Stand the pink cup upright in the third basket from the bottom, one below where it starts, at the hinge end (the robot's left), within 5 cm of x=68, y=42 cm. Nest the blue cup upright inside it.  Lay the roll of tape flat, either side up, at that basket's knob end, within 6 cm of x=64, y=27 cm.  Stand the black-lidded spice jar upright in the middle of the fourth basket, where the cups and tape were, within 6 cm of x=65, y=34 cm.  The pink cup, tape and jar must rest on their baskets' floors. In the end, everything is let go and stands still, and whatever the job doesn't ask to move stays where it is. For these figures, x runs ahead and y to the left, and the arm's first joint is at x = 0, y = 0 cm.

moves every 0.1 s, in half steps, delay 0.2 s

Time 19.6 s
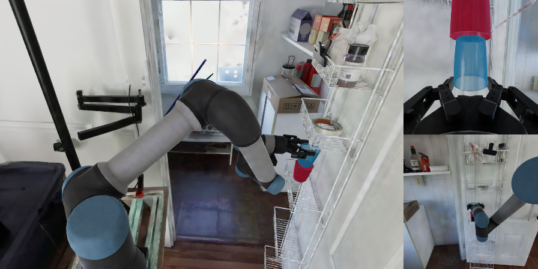C533 R614634437600508498502500600069

R497558501501500498505
R497546501501500498505
R497526501501500498516
R500512500500500500511
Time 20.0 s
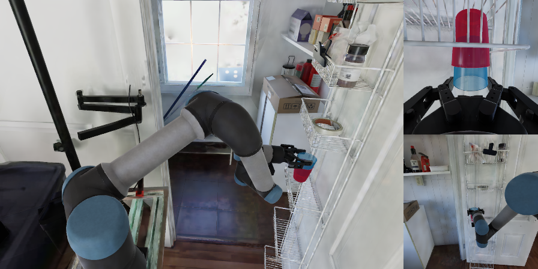C533 R614646437600508498502500600071

R500502500500500500510
hold
hold
hold
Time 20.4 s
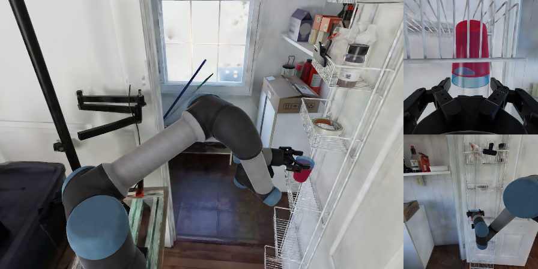C533 R614649437600508498502500600085

hold
R488496500
R477492500
R447478504
R429460508501500503500
R413428510502502508500
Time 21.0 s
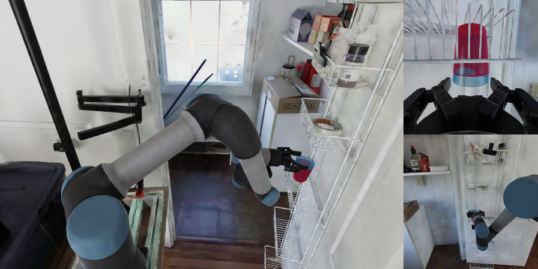C533 R611649437600508498502500600085

R414406513502504513500
R423380506501508522491
R435370497502510529491
R449360480504512537484
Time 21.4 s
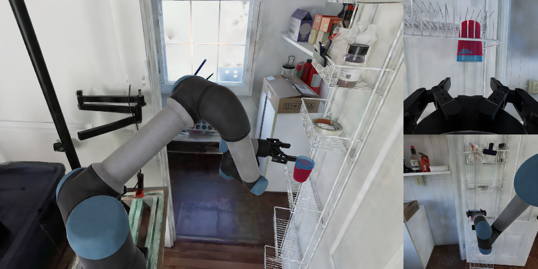C533 R596638439599515496504501600085

R457358471507514541492
R468354463507514543486
R476354461509514544492
R491356460508512542486
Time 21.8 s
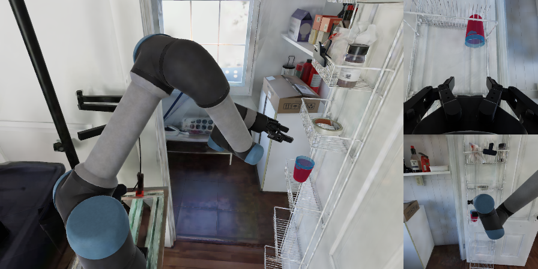C533 R587614436592539489512501599068

R498358460509514540493
R514372464508512530490
R522386466508510523500
R526424475505504512495
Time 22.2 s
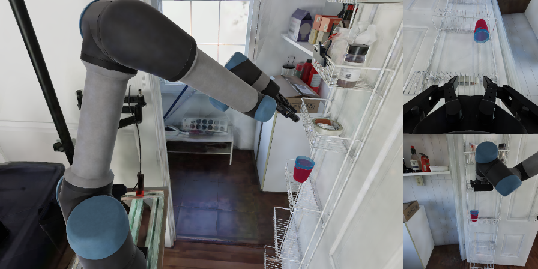C533 R586590429576563484520501598054

R521446484503502506500
R511476493
R503482495
R498490496
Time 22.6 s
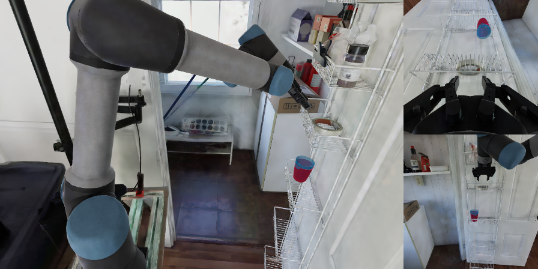C533 R590578425570569484523500597050

R498490496
R499492497
R499492497
R499496497
hold
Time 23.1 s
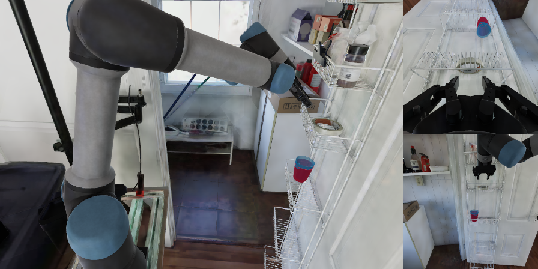C533 R590577425570569484523500597050

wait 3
R504500514
R506500529
R523510541
R538522542501500503500
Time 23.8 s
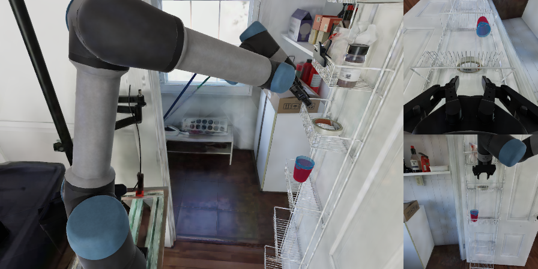C533 R590576426570569484523500597050

R560538523
R572546502500500504500
R572556486500500507500
R567558488501500510500
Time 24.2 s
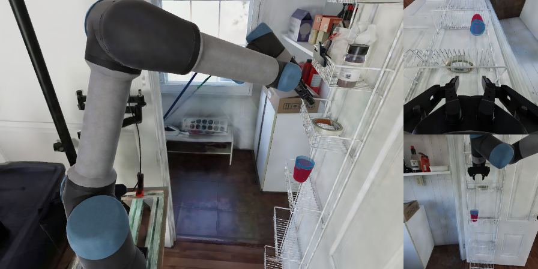C533 R598579431570570484523499597050

R549560491502500513500
R540560495503500515500
R525552496502500513500
R520542498501500510500
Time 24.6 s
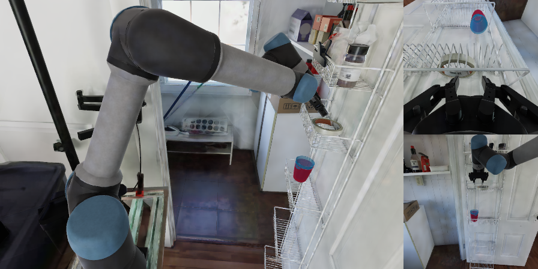C533 R609588429565574485523499597050

R511528502500500504477
R509520505500500504477
R505514507499500502460
R504510509499500502467
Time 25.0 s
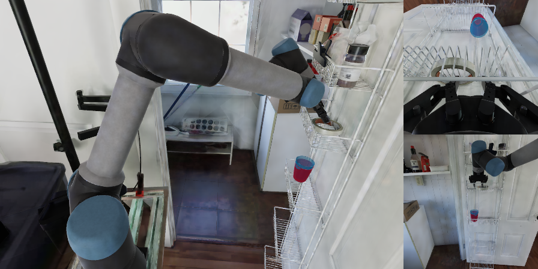C533 R611594428562578486523499597042

R503506506498500499473
R503502506499500497484
R500484504496500486488
R495466504493500475488
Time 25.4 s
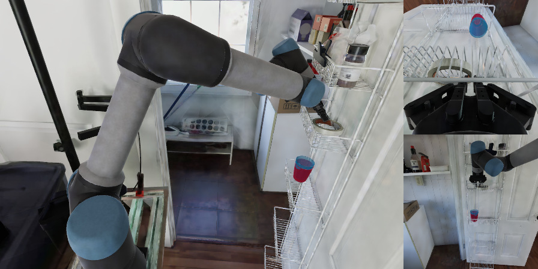C533 R612594429562578486523500597012

R491434504490500465488
R486414504490500457490
R478406506491500463490
R473412507493500468490
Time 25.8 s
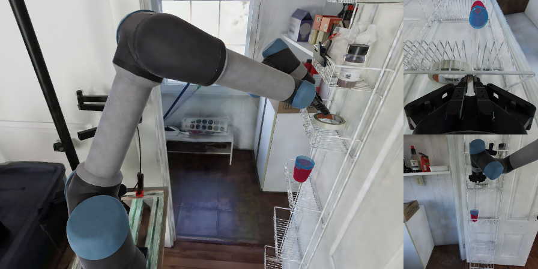C533 R611586430573566483523500597011

R474436508497500482490
R475458507497500489490
R485482505
R491492504
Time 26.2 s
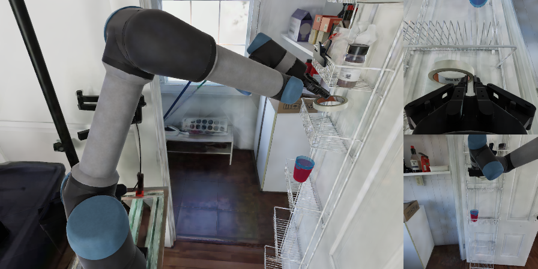C533 R607572431584551480523500597011

hold
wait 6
R484500504
R468500507
R428498516
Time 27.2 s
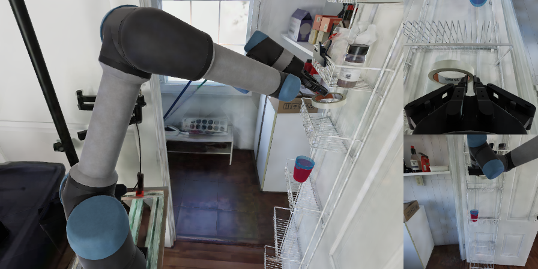C533 R605570431584550480523500597011

R402498522
R374510522
R371522516
R390558499501500503490
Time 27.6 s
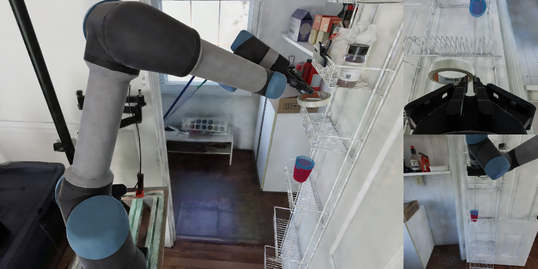C533 R591571434584550480523500597011

R414586485501500505490
R452624468503500511490
R475638463504500516490
R504650456505500519490
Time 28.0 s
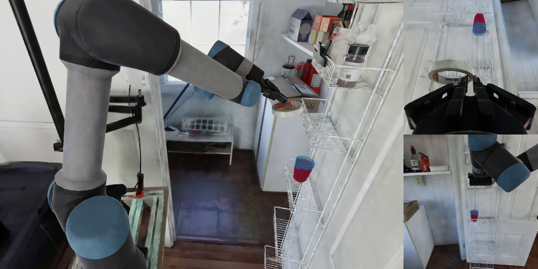C533 R573582434583552480523500597011

R514652455504500521490
R530654452504500521490
R535652451506500522490
R554644450505500519490
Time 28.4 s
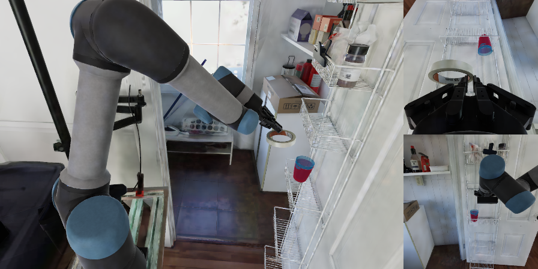C533 R572608426576562482523500597011

R564634449503500518490
R592612452502500513490
R610594453501500510490
R618584459500500507490
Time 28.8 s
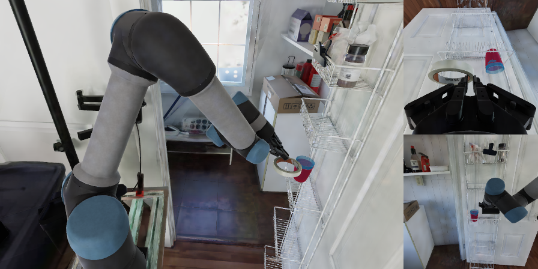C533 R582633417569571485522499597011

R608584465500500507490
R575590478500502507490
R547594486500502507490
R517598494
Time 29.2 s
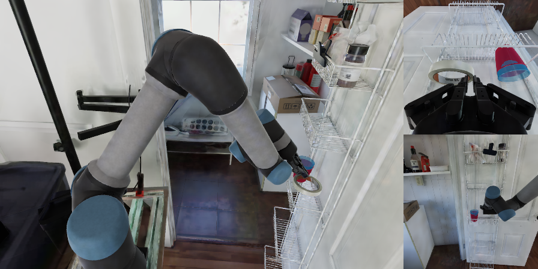C533 R602647411565574485522500597011

R507594495502500504490
R499576497501500503514
R501558498
R503534499500500500521
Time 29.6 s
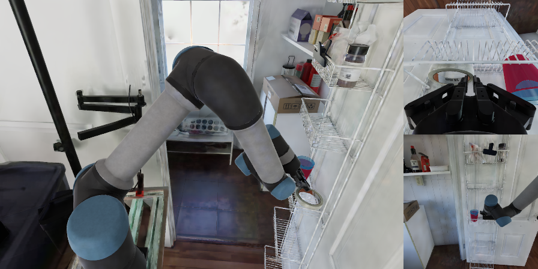C533 R605663410563576485523500597011

R501522498500500500514
R501512498500500500507
R499512497
R501510498
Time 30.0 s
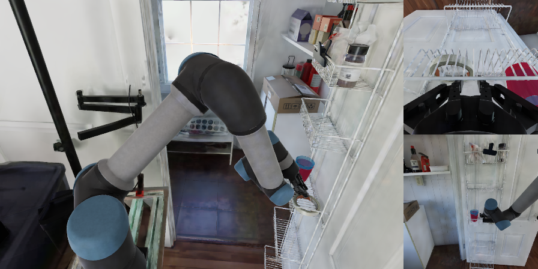C533 R605668410563576486523499597032

R501508498
R501510498
R499508497
R501504498
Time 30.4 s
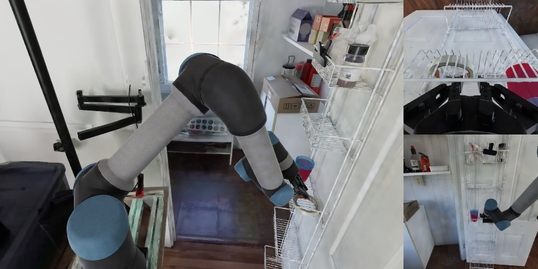C533 R605669410563576486523500597032

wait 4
R496490500
R492480502
R475450507
R462426510
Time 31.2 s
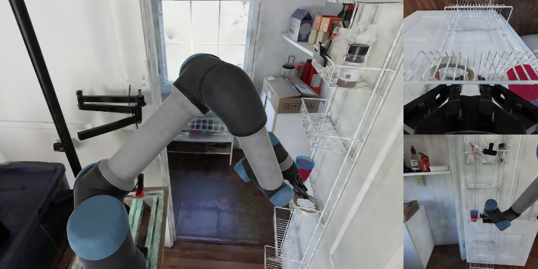C533 R605669409563577485523500597032

R440394512499498497500
R429382512500498493500
R422366504497494485505
R422362495497490477505
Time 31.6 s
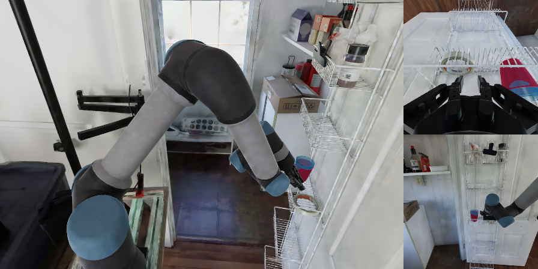C533 R597656411563576485522500597032

R426356485495486472509
R427356483496486470500
R441350478496486470508
R455346474496486470500
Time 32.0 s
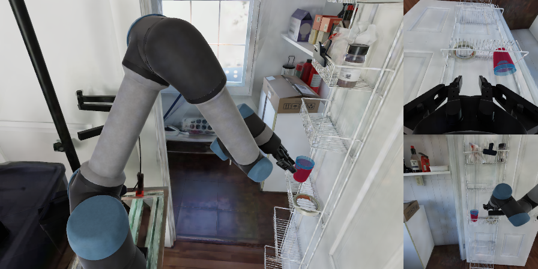C533 R584632409573567488516500599039

R473340471497486468508
R479340467499488469505
R485340466499488469509
R486340464499488469500
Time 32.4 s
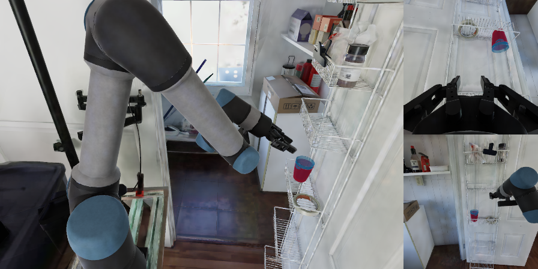C533 R577609405584554493508500600045

R486340464499486469508
R486340464501486470500
R488340465503486471507
R492340466503488471500
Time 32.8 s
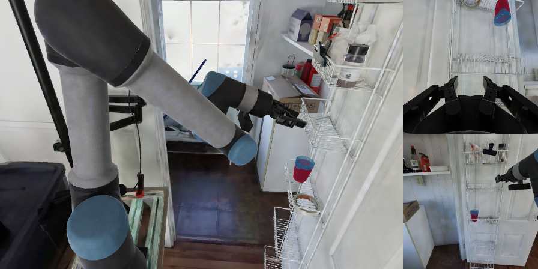C533 R575580399593537500500500600054

R497340466502490473507
R500340468502490476500
R504354472502492480505
R507366479502494485500
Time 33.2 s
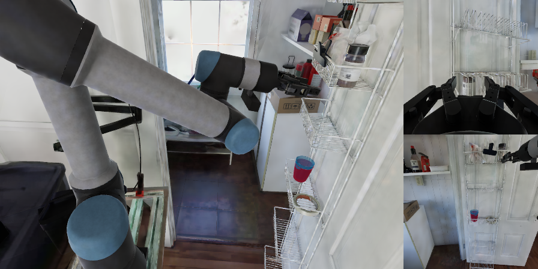C533 R574552393598520508492500600061

R509406489501498491500
R505434496
R500470500
R498482499
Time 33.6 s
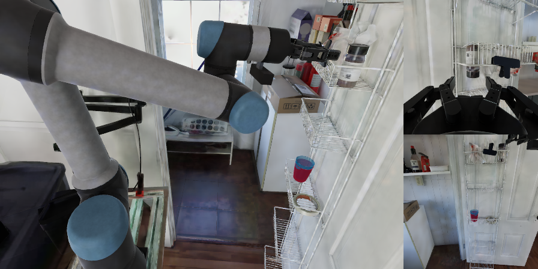C533 R576528389599511512488500599066

R497492498
R497492498
R496492500
R496494500
R497494501
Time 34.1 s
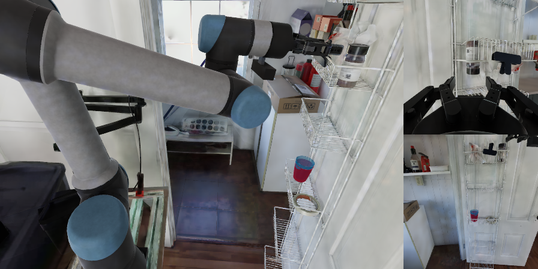C533 R576526389599511512488500599066

R498496499
hold
hold
hold
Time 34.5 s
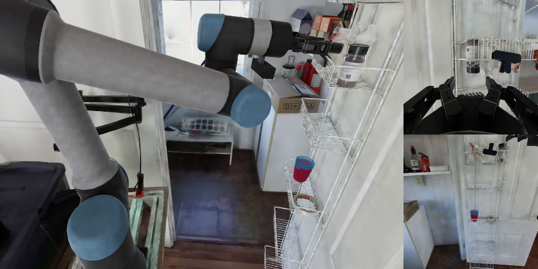C533 R576525389599510512488500599066

hold
R511504504
R523508508
R551516515
R571520520
R583520520
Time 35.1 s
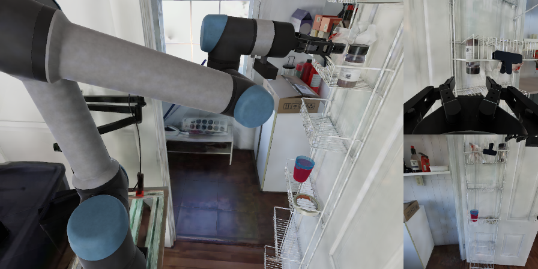C533 R578526390599510512488500599066

R581516516
R564510509499500502489
R553508505499500502489
R531506502500500500461
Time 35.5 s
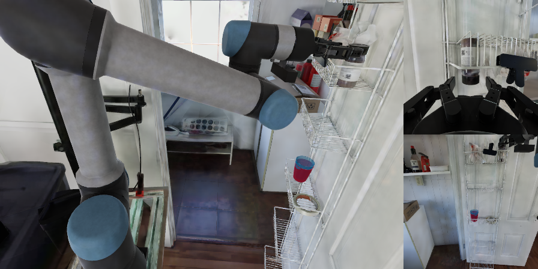C533 R592529393599510512488500599066

R520506502500500500471
R507498500500500500466
R504494500500500500478
R503468499500500500478
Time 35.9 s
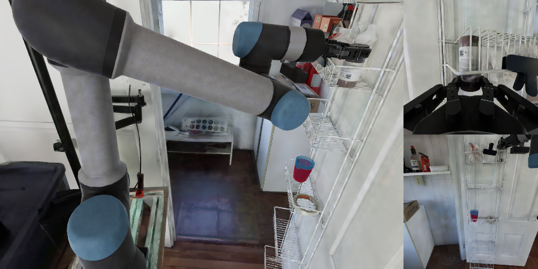C533 R597529394599510512488500599042

R502442501500500500478
R497418501
R495414501
R492432502
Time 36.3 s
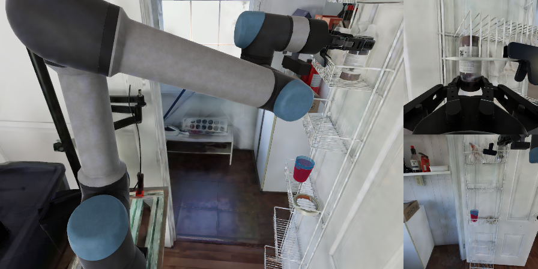C533 R597525394599511512488500599042

R492452502
R495478501
R497488501
R500496500
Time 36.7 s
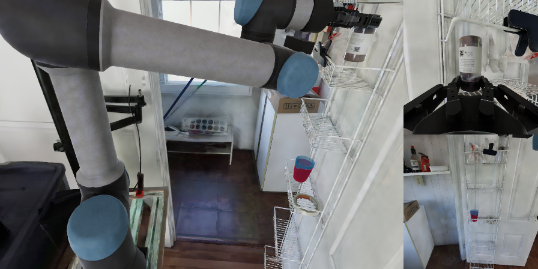C533 R596512394599511512488500599042

R500496500
R500496500
R500496500
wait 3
R484498500
R468498503
R433498505
R408500507
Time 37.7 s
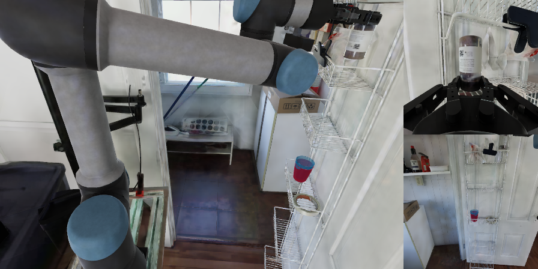C533 R594511394599510512488500599042

R391516509
R394530513502502501490
R417570519501504503490
R441598526499508502490
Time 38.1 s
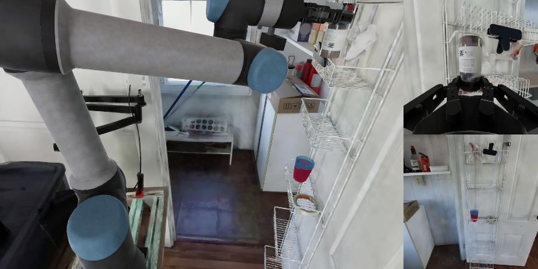C533 R578512395599510512488500599042

R477632533499508502490
R494644538500510500490
R516648548499510502490
R523644557499512502490
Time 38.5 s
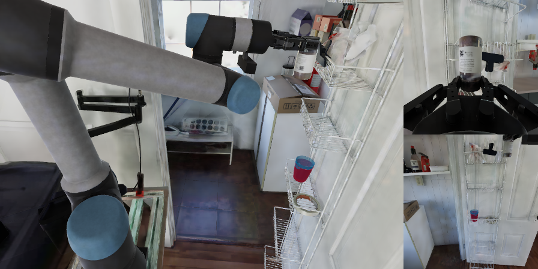C533 R569529400599510507493500600042

R547624564499512502490
R562604565499512502490
R590566556499510502490
R605542546499508502490
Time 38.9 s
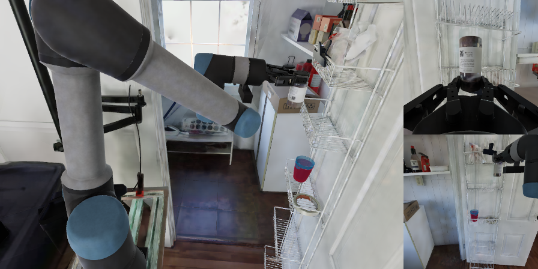C533 R574553410599510500500499600042

R620520525
R620518511499504502490
R600534498
R578554496500502504490
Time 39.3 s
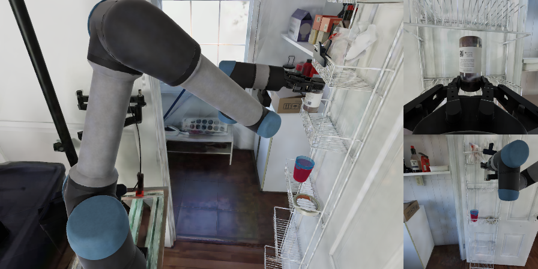C533 R593559417599510495505499600042

R544578495
R527588497499500506490
R510578499
R505562499
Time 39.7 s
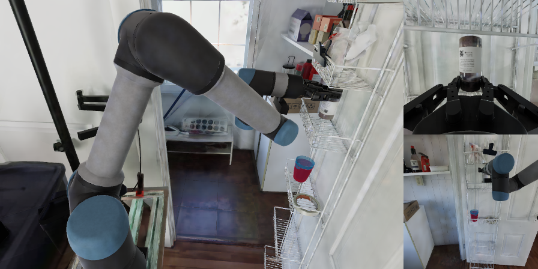C533 R606567417599511494506499600042

R501538498499500502528
R501528498499500502528
R503516499499500502528
R503516499499500502521
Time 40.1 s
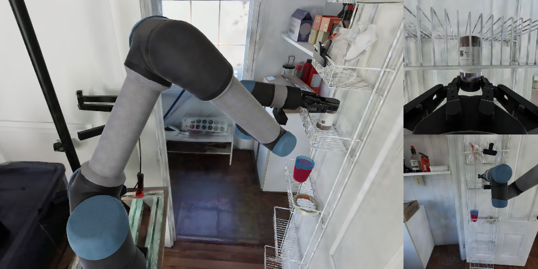C533 R607575417599512495505499600045

R501514498499500502510
R501514498
R501514498
R501512498
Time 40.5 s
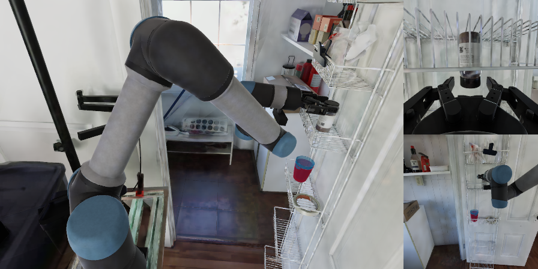C533 R607576417599512495505499600070

R501508498
R501506498
R501504498
hold
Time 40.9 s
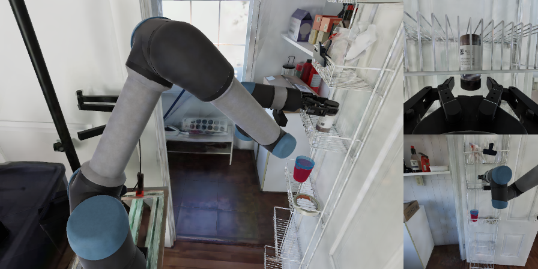C533 R607577417599513495505500600070

hold
hold
R492500502
R483498502
R457490503
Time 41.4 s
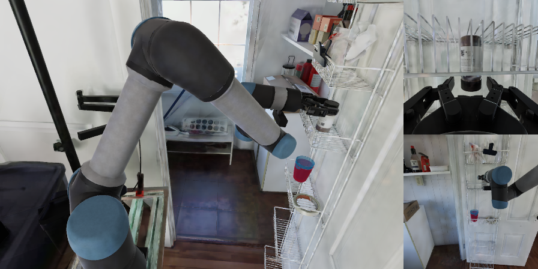C533 R607577417599513495505500600070

R436480503
R411472507
R399466507
R394464508
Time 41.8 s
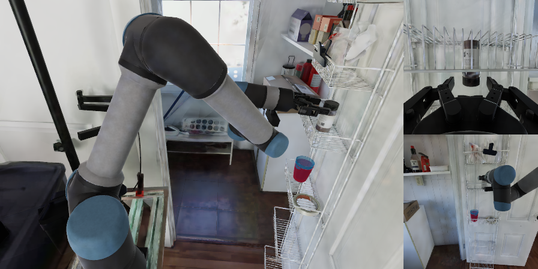C533 R599577417599514494506500600070

R397464507
R421470505
R445476503
R474484501
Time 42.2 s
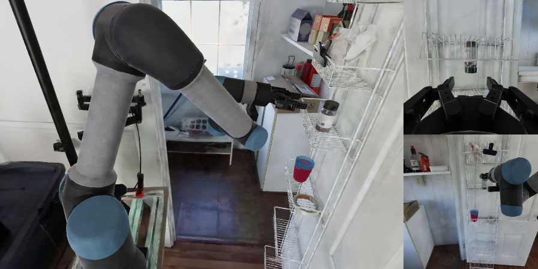C533 R581573418599514494506500600070

R487488502
R496490500
R497490501
R497490501
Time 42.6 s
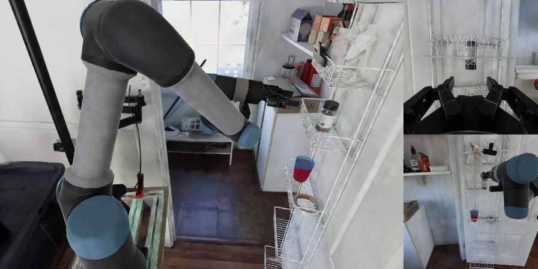C533 R576571418599514494506500600070

R497490501
R497494501
R497496501
hold
hold
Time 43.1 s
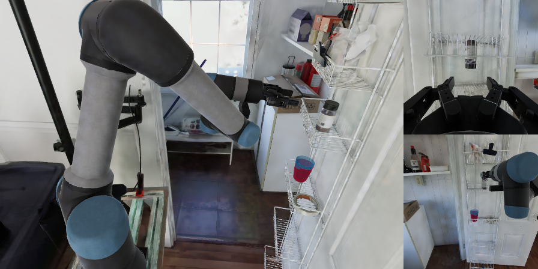C533 R576571419599513495505500600070

hold
hold
hold
hold
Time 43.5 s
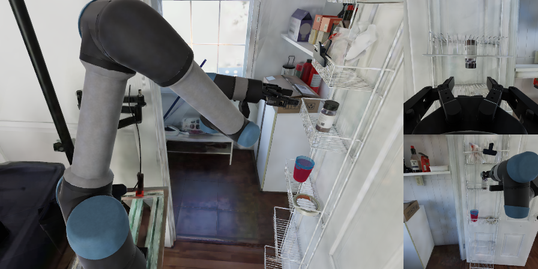C533 R576570419599513495505500600070

hold
hold
hold
hold
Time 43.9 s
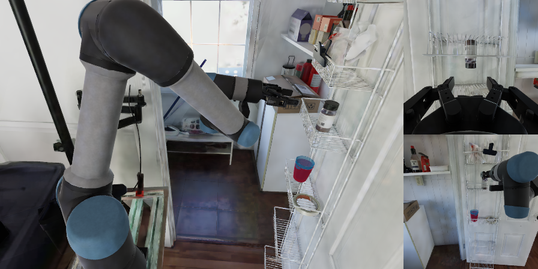C533 R576570419599513495505500600070

hold
hold
hold
hold
